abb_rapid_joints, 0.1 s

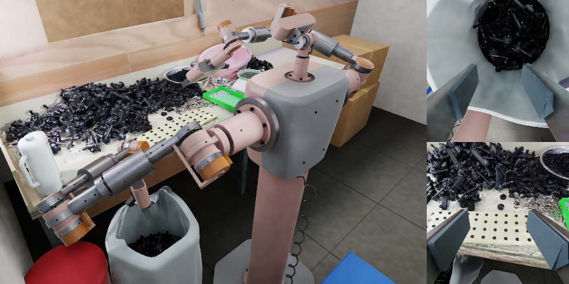R joints 18 104 10 -83 57 94 86, 475 73 245, 74 15 -65, 16 -99 -4, 59. L joints -119 -25 156 -129 -62 82 -139, 280 445 -126, -18 -5 -98, 97 -20 -16, 47. Camera -487 752 740, 63 -53 -56, -64 -77 0
T_ROB_R: MoveAbsJ [17.6,104.1,10.1,-82.9,57.0,93.7,85.9], vmax, fine, tool0;
T_ROB_R: g_MoveTo 59.4;
T_ROB_L: MoveAbsJ [-118.8,-24.9,155.6,-129.5,-61.6,82.5,-139.1], vmax, fine, tool0;
T_ROB_L: g_MoveTo 46.5;

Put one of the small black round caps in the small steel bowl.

T_ROB_R: g_MoveTo 59.9;
T_ROB_L: MoveAbsJ [-125.8,-24.6,151.2,-128.0,-74.9,89.3,-135.8], vmax, fine, tool0;
T_ROB_L: g_MoveTo 45.8;
